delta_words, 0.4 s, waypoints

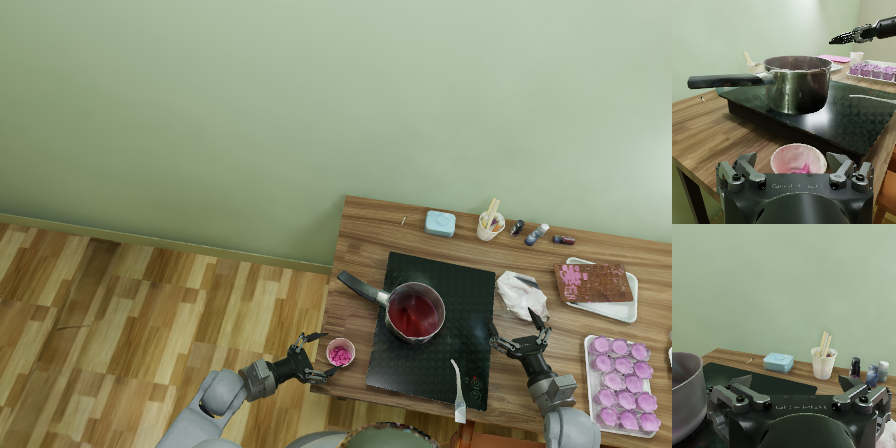R 426 1109 355, -18 25 95, 98 1 18, 102. L 8 1195 281, 83 37 42, 46 0 -89, 85. Camera 1288, 1 88 47, 100 -1 0

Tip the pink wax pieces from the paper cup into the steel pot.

L right 5 down 3 near 9 cw 2 close 1
